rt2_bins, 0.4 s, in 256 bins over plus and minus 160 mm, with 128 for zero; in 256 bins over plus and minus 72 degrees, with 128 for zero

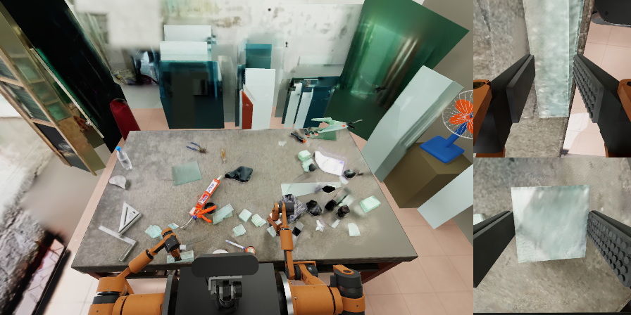R 469 -286 48, 6 -10 -99, -89 -46 0, 63. L 343 298 46, 0 0 -100, -100 -10 0, 35. Camera -116 -14 1408, 67 -3 -74, -5 -100 0

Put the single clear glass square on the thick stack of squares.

0 128 129 128 128 128 128 62 128 128 128 128 128 128 127
